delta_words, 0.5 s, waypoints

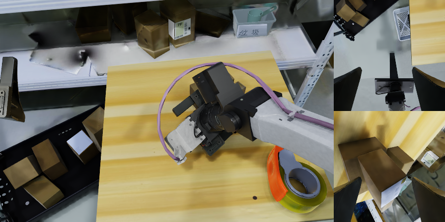R 66 579 410, -33 83 46, -58 -56 60, 86. L -336 391 292, 3 88 47, 100 -1 -5, 87. Camera 794, -5 81 59, 100 6 0

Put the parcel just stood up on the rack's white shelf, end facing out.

R right 9 up 20 near 13 tipaway 0 open 1 L right 1 down 1 away 2 tipaway 0
